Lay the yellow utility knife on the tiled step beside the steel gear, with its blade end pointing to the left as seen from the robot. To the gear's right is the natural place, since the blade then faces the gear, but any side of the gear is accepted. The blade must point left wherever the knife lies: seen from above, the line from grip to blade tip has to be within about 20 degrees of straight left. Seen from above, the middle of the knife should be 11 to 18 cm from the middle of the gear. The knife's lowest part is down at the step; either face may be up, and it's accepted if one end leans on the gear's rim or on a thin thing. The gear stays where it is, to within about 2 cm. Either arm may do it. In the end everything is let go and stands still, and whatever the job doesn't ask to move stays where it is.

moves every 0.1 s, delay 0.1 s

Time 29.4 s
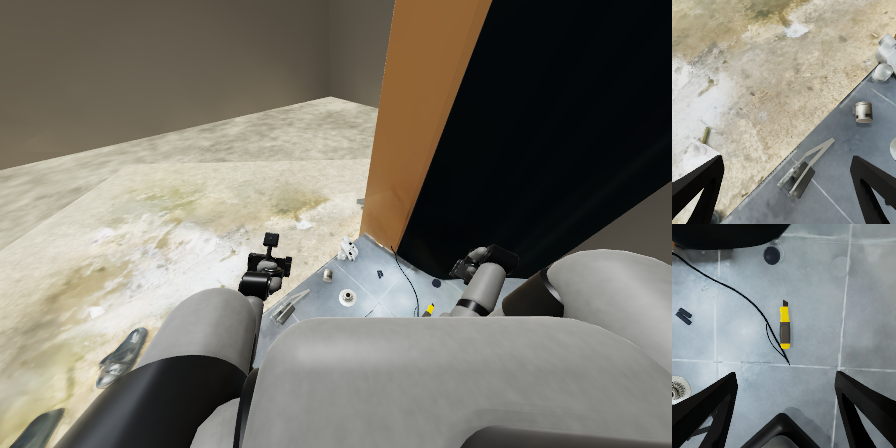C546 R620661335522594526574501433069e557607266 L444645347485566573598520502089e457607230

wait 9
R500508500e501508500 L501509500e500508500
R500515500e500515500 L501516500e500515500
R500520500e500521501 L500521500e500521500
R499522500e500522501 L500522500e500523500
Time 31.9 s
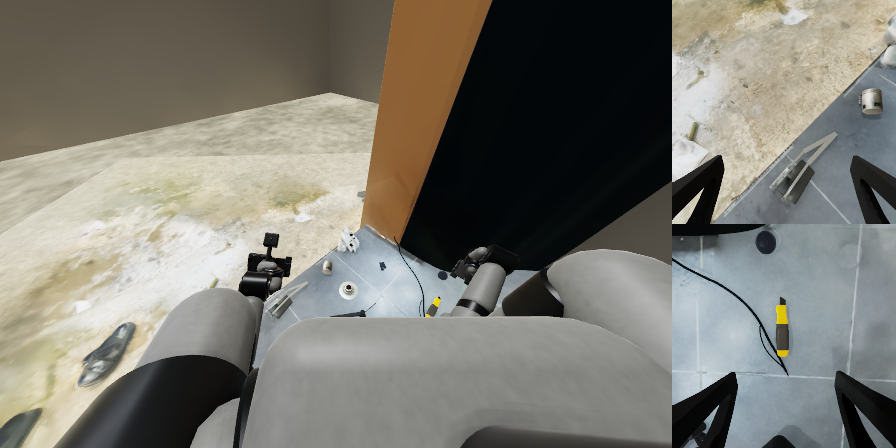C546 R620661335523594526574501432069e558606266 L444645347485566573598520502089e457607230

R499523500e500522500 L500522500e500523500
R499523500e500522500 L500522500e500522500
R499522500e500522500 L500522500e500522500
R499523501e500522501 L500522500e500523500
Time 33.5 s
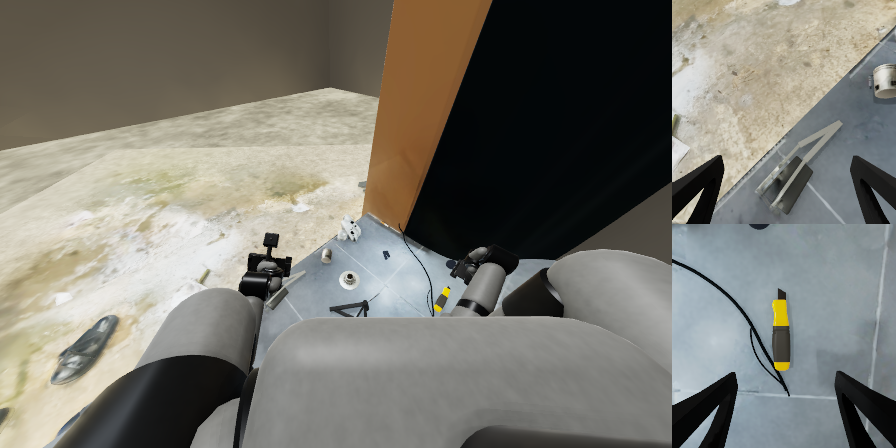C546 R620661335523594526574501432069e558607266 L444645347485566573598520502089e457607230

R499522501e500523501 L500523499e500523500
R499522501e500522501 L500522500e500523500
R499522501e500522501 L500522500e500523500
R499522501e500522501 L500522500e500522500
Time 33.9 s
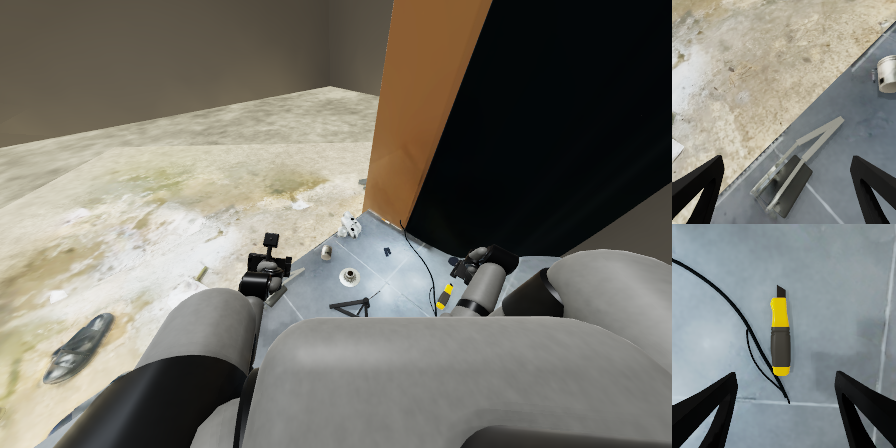C546 R620661335523594526574501432069e558606266 L444645347485566573598520502089e457607230

R499522500e500522501 L500522500e500522500
R499522500e500522500 L500522500e500523500
R499522501e500523501 L500522500e500523500
R499522501e500523501 L500522500e500523500
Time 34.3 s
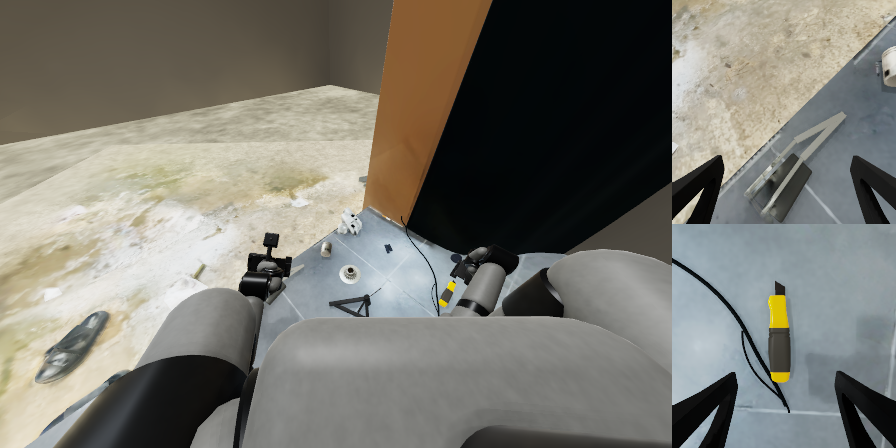C546 R620661335523594526574501432069e558606266 L444645347485566573598520502089e457607230

R499522501e500522501 L500522500e500523500
R499516501e500516501 L500516500e500516500
R499510501e500510501 L500510500e500510500
R499506500e500506500 L500505500e500506500
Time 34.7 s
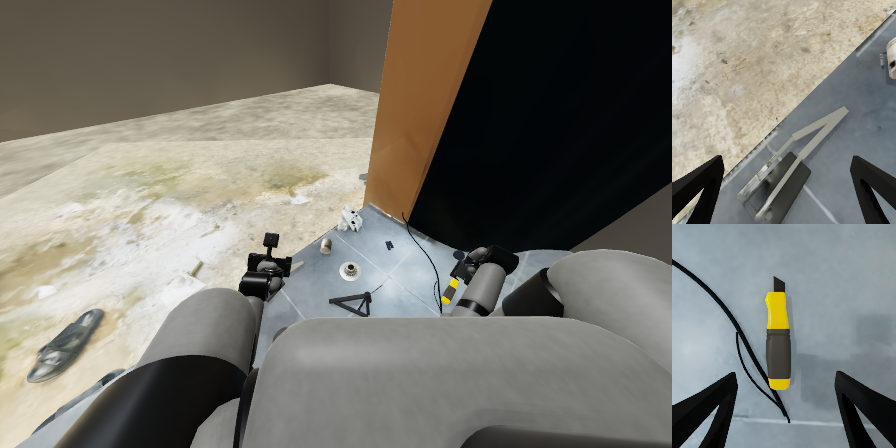C546 R620661335523594526574501432069e558606266 L444645347485566573598520502089e457607230

R499504501e500506500 L500504500e500506500
R499504500e500506501 L500504500e500506500
R500504500e500506501 L500505500e500506500
R499504500e500505501 L501504500e500505500
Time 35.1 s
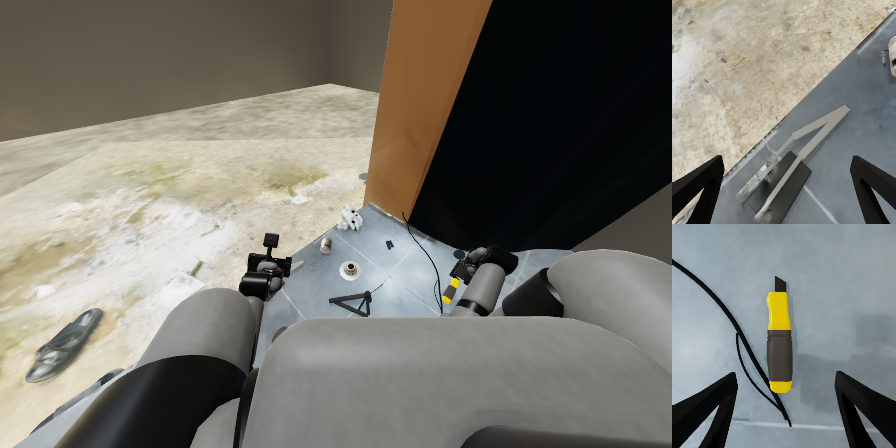C546 R620661335523594526574501432069e558607266 L444646347485566573598520502089e457607230

R499503500e500505501 L500503500e500505500
R500504500e500506501 L500504500e500506500
R500504500e500507501 L500505500e500507500
R499504500e500507501 L501505500e500507500
R499504499e500505500 L501504500e500505500
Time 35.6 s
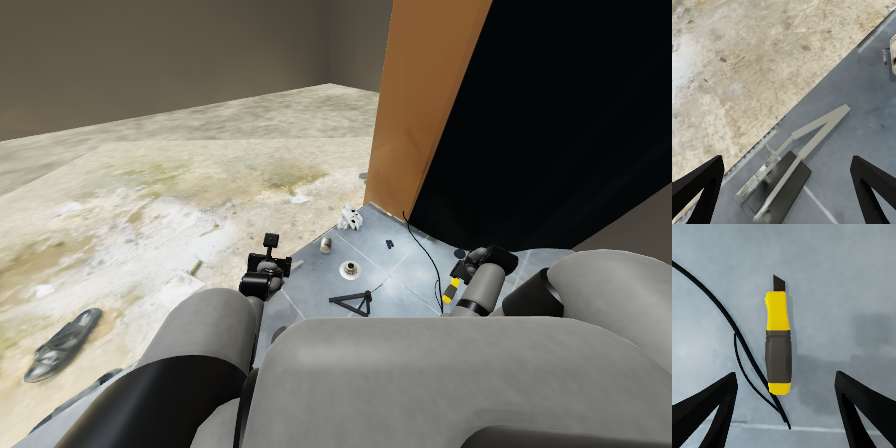C546 R620661335523594526574501432069e558606266 L444646347485566573598520502089e457607230

R499504500e500505501 L500503500e500505500
R499503501e500506501 L500504500e500506500
R499503500e500506501 L501503500e500506500
R499503500e500505501 L501503500e500505500
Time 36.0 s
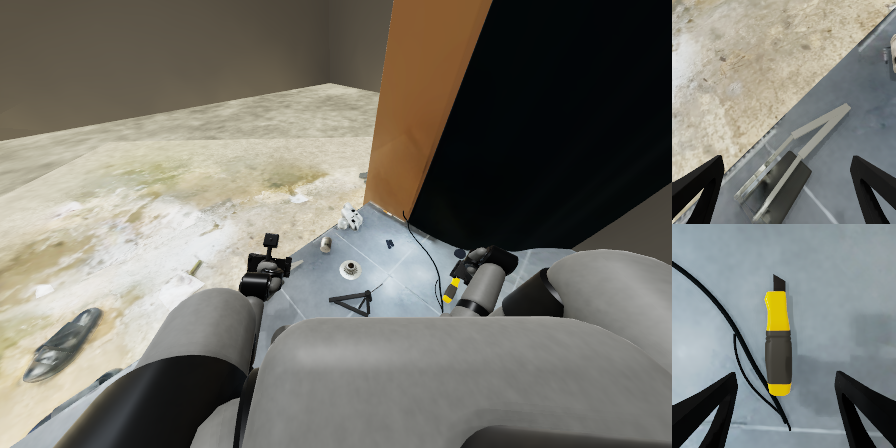C546 R620661335523594526574501432069e558606266 L444646347485566573598520502089e457607230

Re500502501 Le500503500
Re500501501 Le500502500
Re500501501 Le500501500
hold
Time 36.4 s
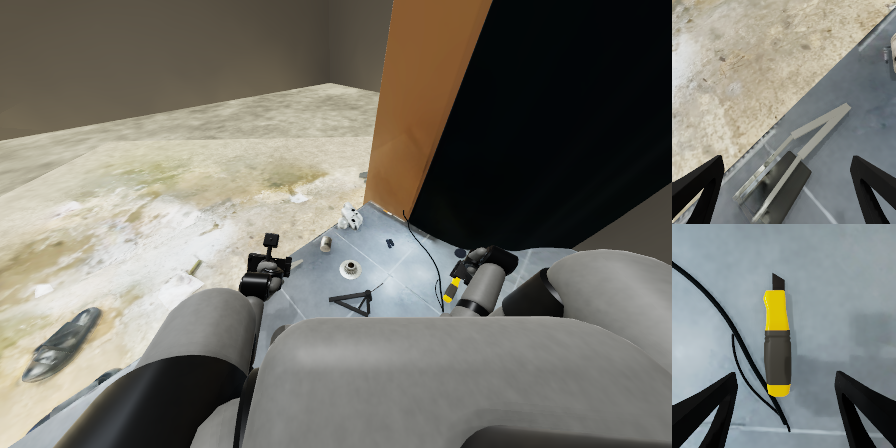C546 R620661335523594526574501432069e558606266 L444645347485566574598520502089e457607230

hold
hold
hold
R498520504499498500485
R496538509499497500485
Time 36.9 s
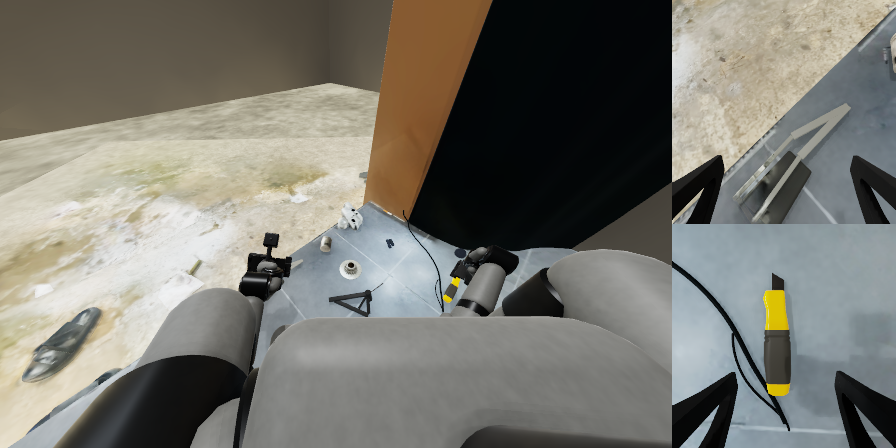C546 R620662335523594526574500432065e558606266 L444645347485566574598520502089e457607230

R495541506499497501493
R497529503
R502512503
R501505503
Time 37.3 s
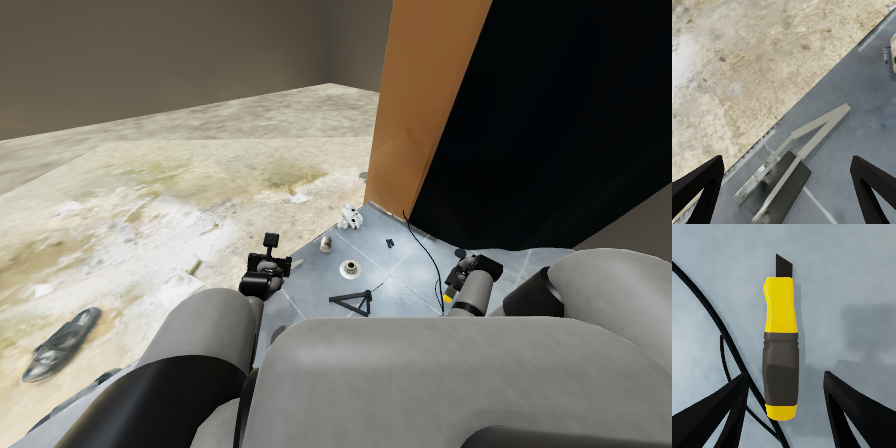C546 R619674336522594525575500434053e558606267 L444645347485566574598520502089e457607230

R501502502
R501502502
R500502502
R500502502
R500502502
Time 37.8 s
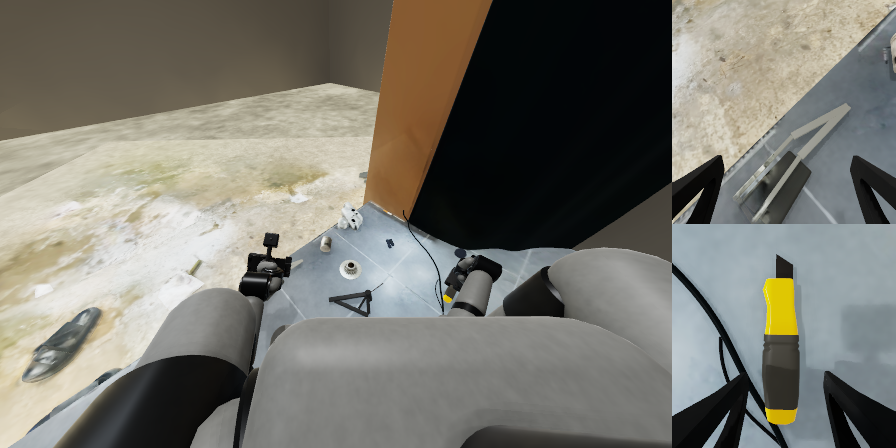C546 R619675336522594525575500434053e559606267 L444645347485566574598520502089e457607230

hold
hold
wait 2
R504509507
R508518513501500499500
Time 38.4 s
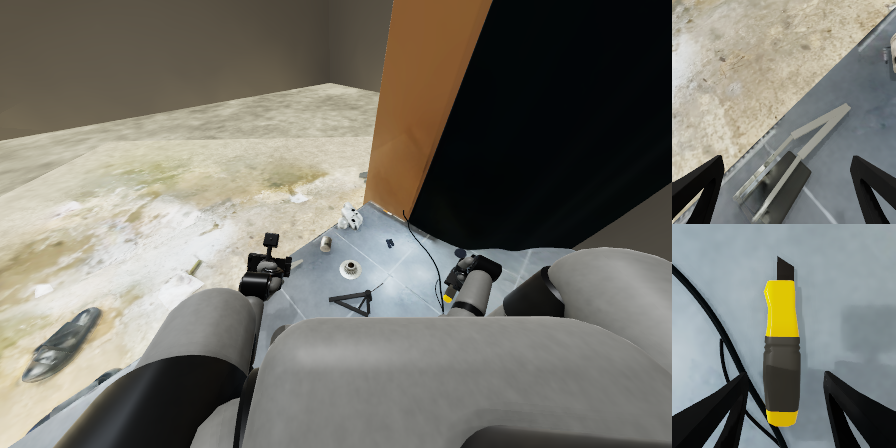C546 R619676337522594526576500434053e559606267 L444645347485566574598520502089e457607230

R507518510
R507515503
R504512500
R502509499
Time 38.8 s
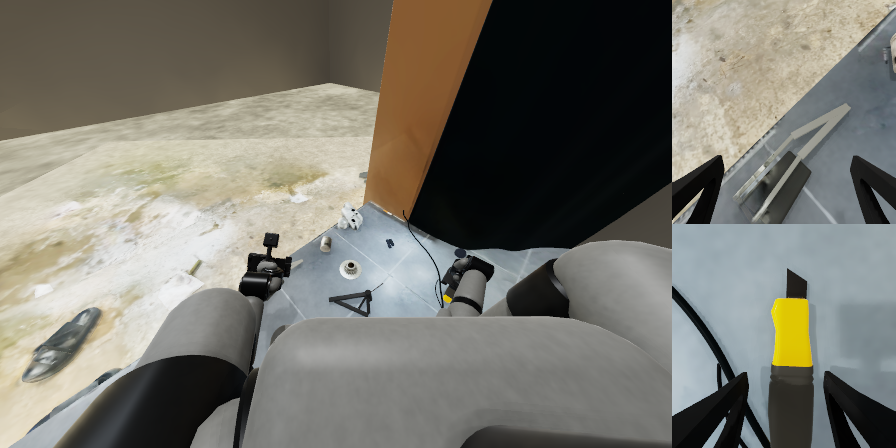C546 R621682341522594527576501435053e562604271 L444645347485566574598520502089e457607230

R502504499500501500460
R503502499500501500460e497500504
R503501498500501500461e496500503
R500501499500501500469
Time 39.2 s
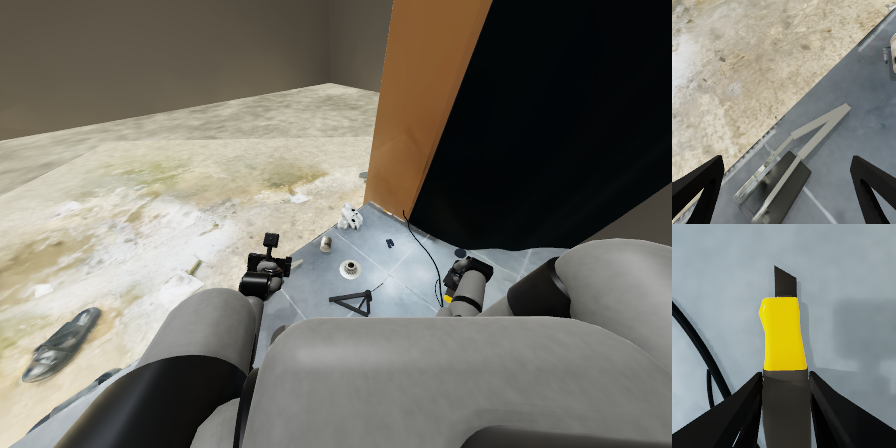C546 R622683340523594526576500435032e562603272 L444645347485566574598520502089e457607230

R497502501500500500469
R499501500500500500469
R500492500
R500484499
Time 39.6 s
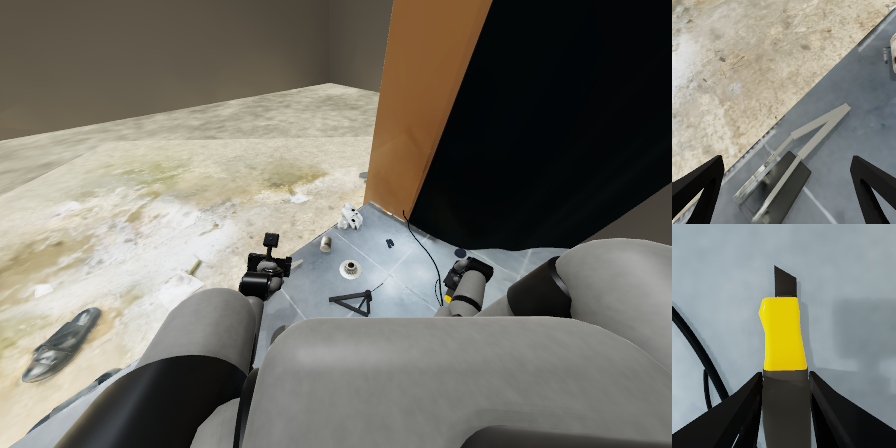C546 R622683340523594526576500435032e562603273 L444645347485566574598520502089e457607230

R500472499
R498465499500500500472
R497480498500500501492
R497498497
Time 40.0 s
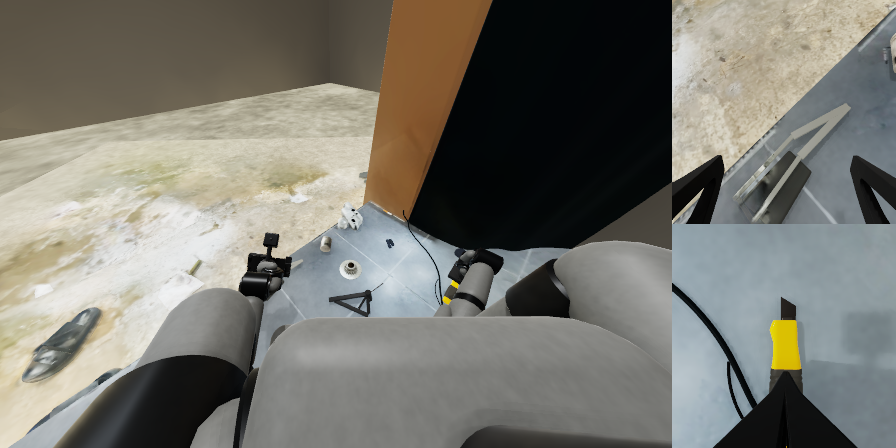C546 R623670342524593528575500434000e560604271 L444645347485566574598520502089e457607230

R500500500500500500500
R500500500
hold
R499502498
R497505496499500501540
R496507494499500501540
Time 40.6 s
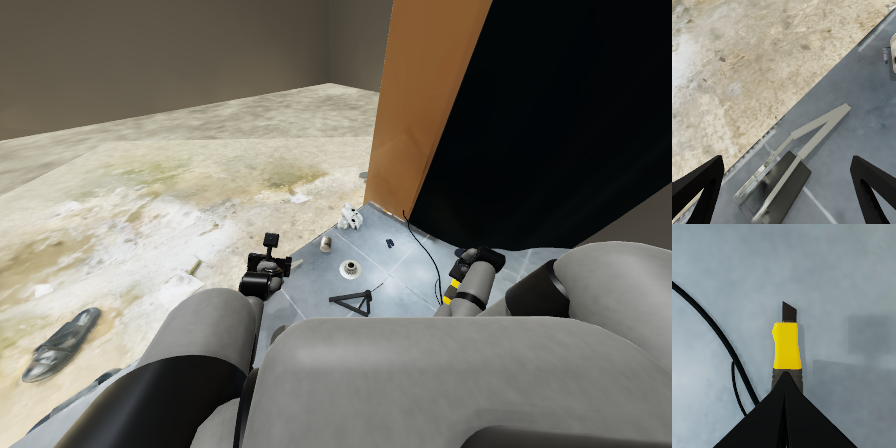C546 R623669342524593528575500434004e560604271 L444645347485566574598520502089e457607230

R494510491498500501540
R492513489498499501520
R492515490498499501507
R493517491
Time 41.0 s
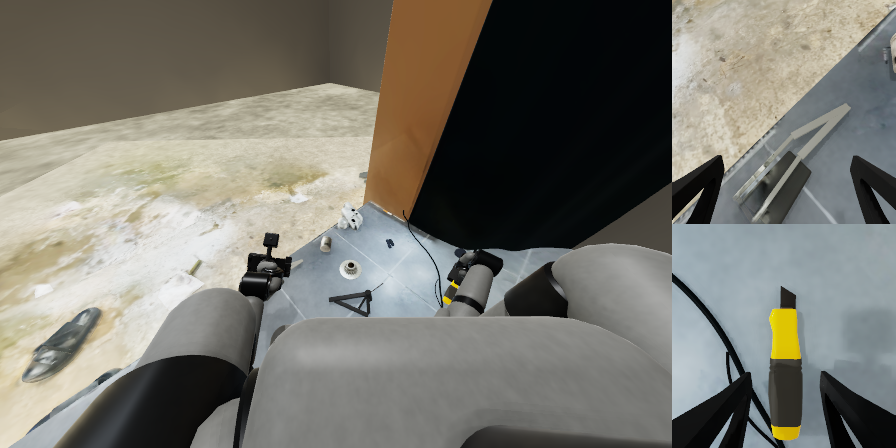C546 R621672339523594526576500434048e559605270 L444645347485566574598520502089e457607230

R496518495
R496519495
R497514495
R499511497
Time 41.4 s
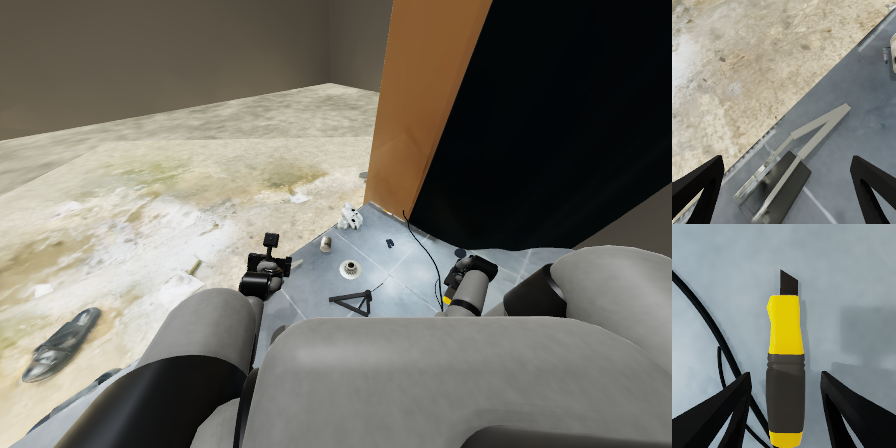C546 R619677338523594526576500435049e558605269 L444645347485566574598520502089e457607230

R499511498
R499511498
R501510499
R501510499
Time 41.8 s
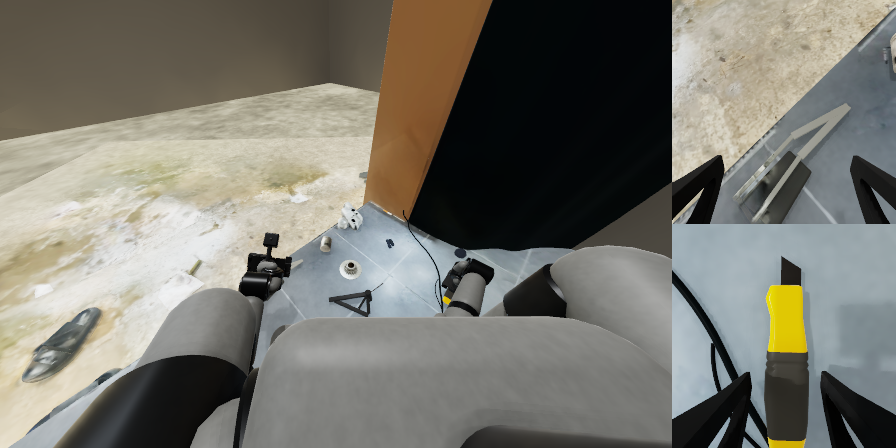C546 R618681337522594526576500435049e558605269 L444645347485566574598520502089e457607230

R501507499
R502505499
R502506499
R502505499
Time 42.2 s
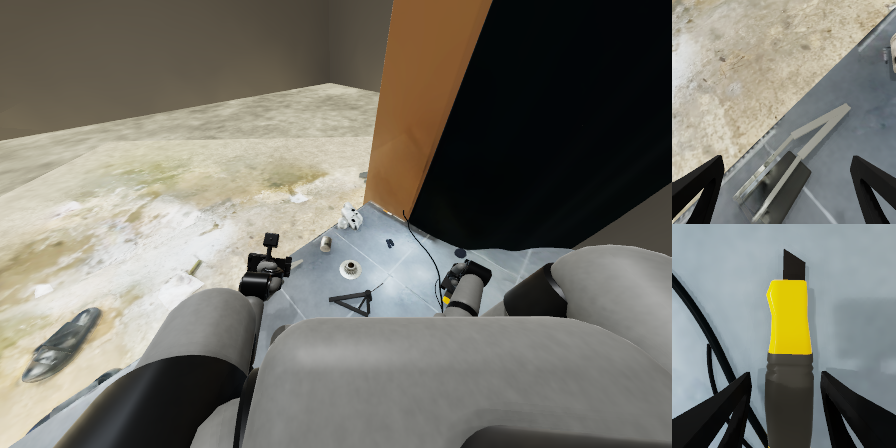C546 R618684337522594526576500435049e558605269 L444645347485566574598520502089e457607230

R502503498
R503501499
R503501499
R503501499
R502502498
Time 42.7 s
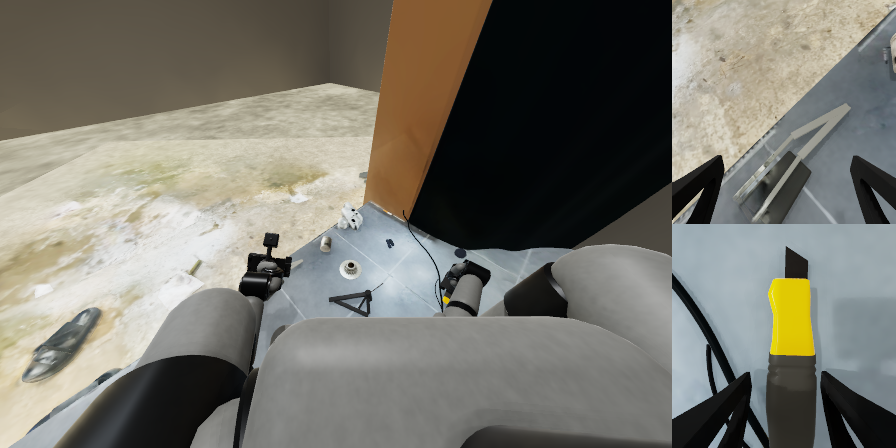C546 R618684337522594526576500435049e558605269 L444645347485566574598520502089e457607230

R501502498
R501502499
hold
hold
hold
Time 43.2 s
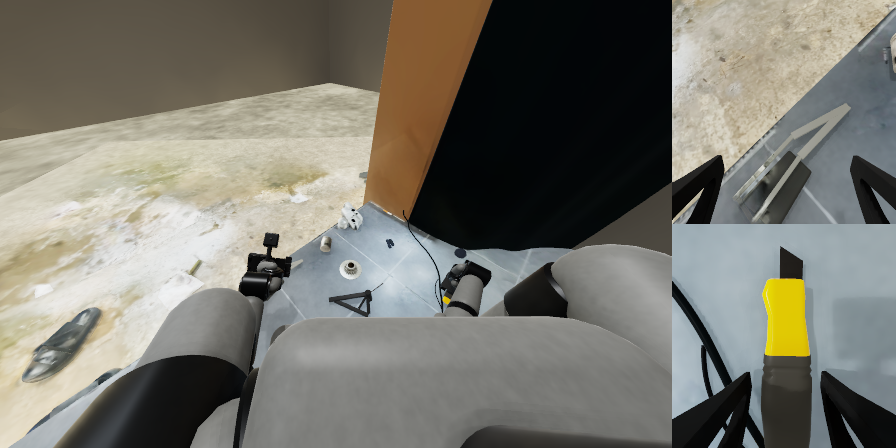C546 R618684337522594526576500435049e559605269 L444645347485566574598520502089e457607230

hold
R500501500500500500460
R500501500500500500460
R500501500500500500465
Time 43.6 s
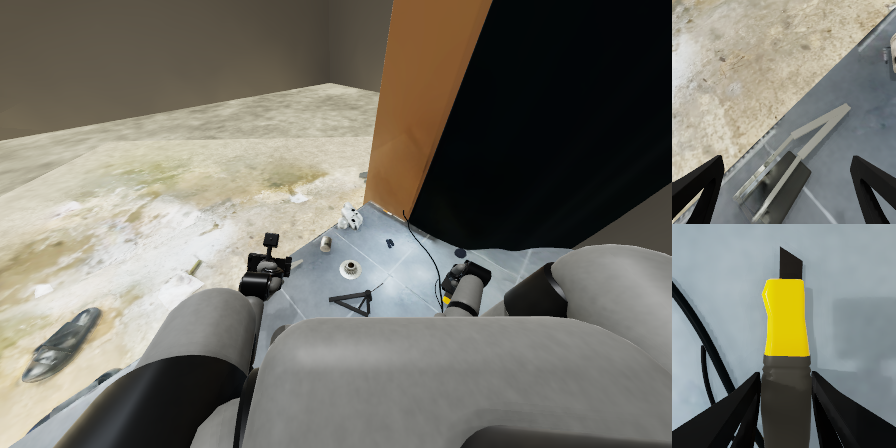C546 R619684337522594526576500435034e559605269 L444645347485566574598520502089e457607230

R500501500500500500468
R500501500500500500468
R500501500500500500468
R500492501
R499483500
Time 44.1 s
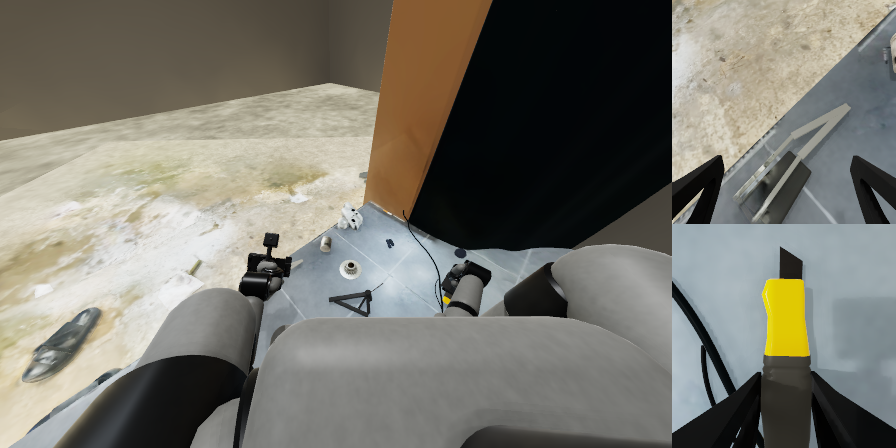C546 R619684337522594526576500435033e559605269 L444645347485566574598520502089e457607230

R499470501
R498465501
R496479501
R497496499
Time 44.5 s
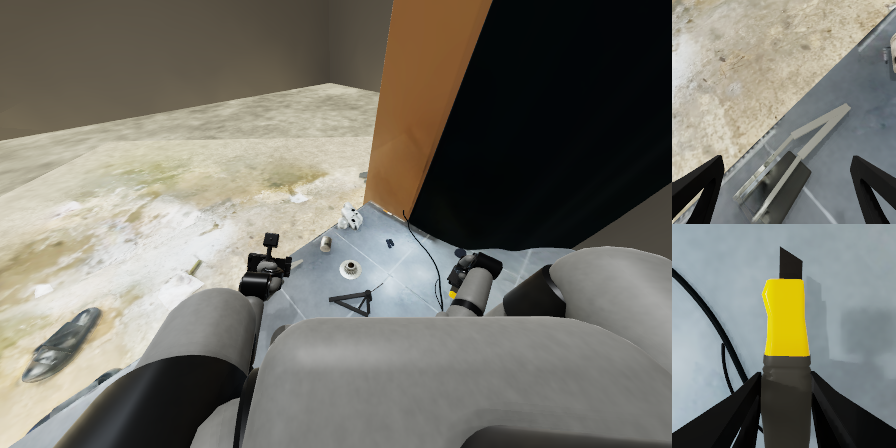C546 R620671338523594527575500434033e558606268 L444645347485566574598520502089e457607230

R495505496
R496504497
R496504499
R496504499
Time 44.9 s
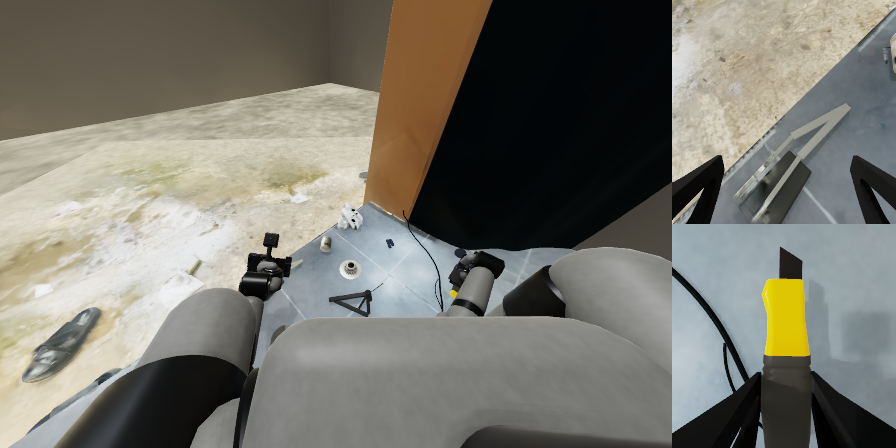C546 R620671337524594526575499434033e558606268 L444645347485566574598520502089e457607230

R497503500
R498502500
R499502500
R499502500
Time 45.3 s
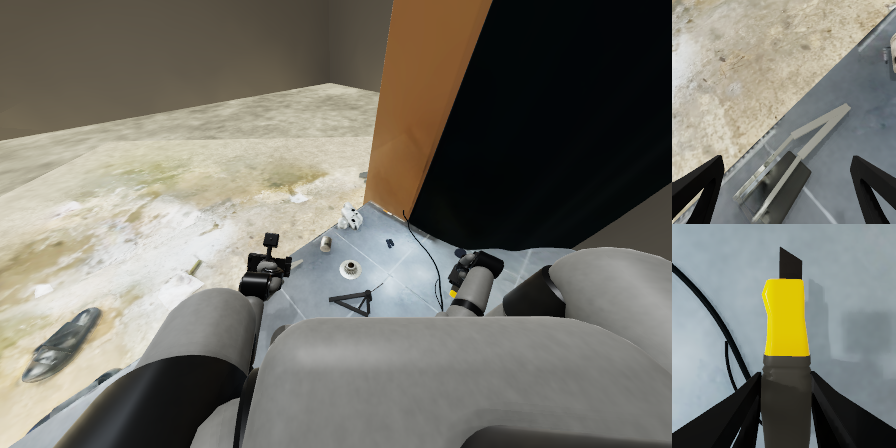C546 R620671337523594526576500435033e558606267 L444645347485566574598520502089e457607230

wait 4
R495500502500492500490
R491498504501483500490
R492496503501480499490
R496495501500481498490
R492496502499480499490
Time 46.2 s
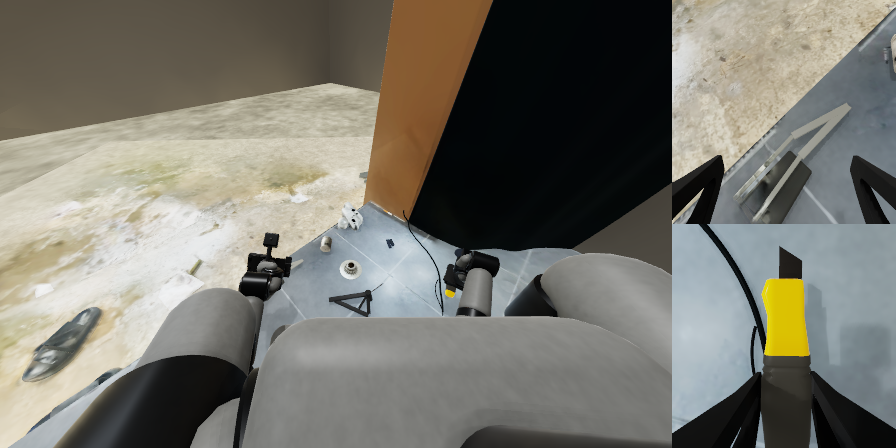C546 R614671339515594531588501453033e564608260 L444645347485566574598520502089e457607230

R487495506500480499490
R489495506500480498490
R487497507501480499490
R485498508501480499490
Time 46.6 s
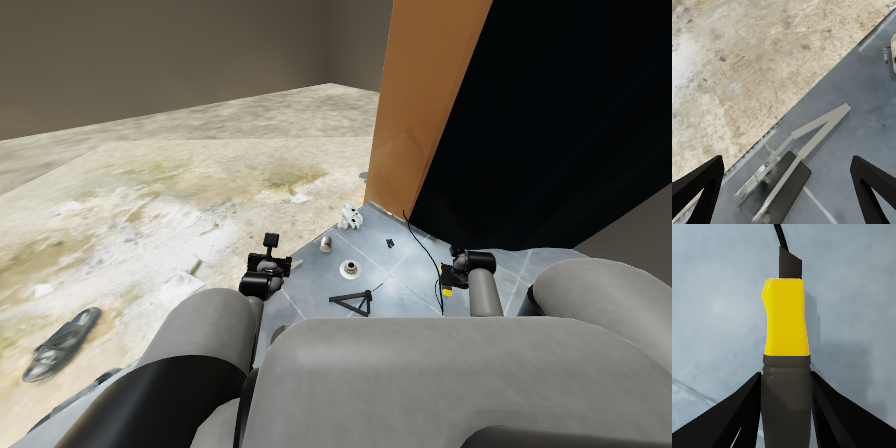C546 R607670341506594533598501480033e576607254 L444645347485566574598520502089e457607230

R485497510501480499490
R482497511501479499490
R483497512502479499490
R483494515503480499490
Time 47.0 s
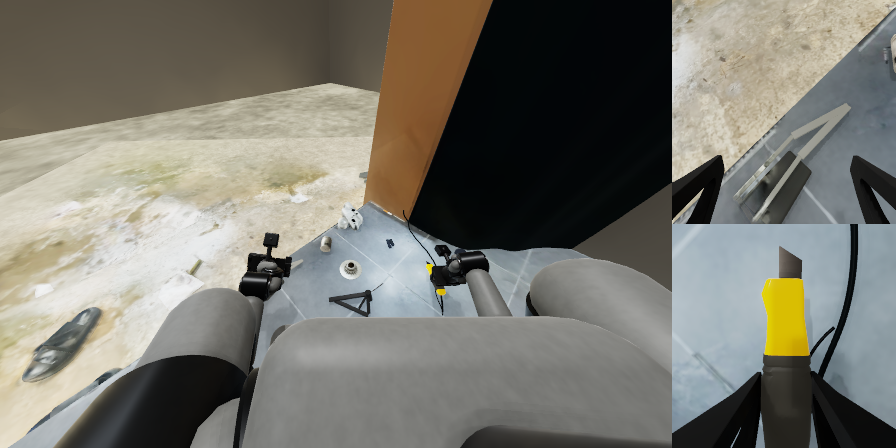C546 R598671343496595532600502508033e586604251 L444645347485566574598520502089e457607230

R482494515502480499490
R481495514502479499490
R482496514502479499490
R485497513501480498490
